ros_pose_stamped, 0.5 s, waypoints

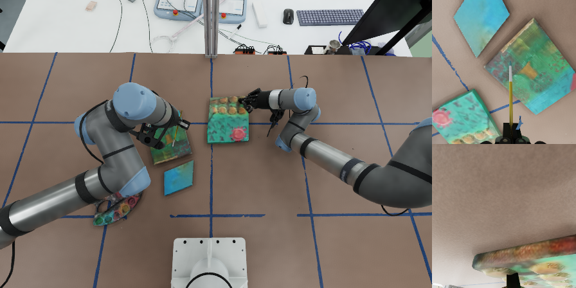R 692 -144 33, 39 64 -66, -86 51 0, 0. L 519 113 169, 30 -15 -94, 45 89 0, 5. Camera 194 -4 829, 34 -2 -94, -1 -100 2
right_pose: {position: {x: 0.6922, y: -0.1438, z: 0.0325}, orientation: {x: -0.450, y: 0.793, z: 0.201, w: 0.358}}
right_gripper: {position: 0.0000}
left_pose: {position: {x: 0.5187, y: 0.1132, z: 0.1688}, orientation: {x: 0.229, y: 0.958, z: -0.038, w: 0.167}}
left_gripper: {position: 0.0046}

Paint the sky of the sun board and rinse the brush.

right_pose: {position: {x: 0.6892, y: -0.1427, z: 0.0286}, orientation: {x: -0.451, y: 0.795, z: 0.201, w: 0.353}}
right_gripper: {position: 0.0002}
left_pose: {position: {x: 0.4249, y: 0.1896, z: 0.1375}, orientation: {x: 0.343, y: 0.922, z: -0.063, w: 0.170}}
left_gripper: {position: 0.0000}
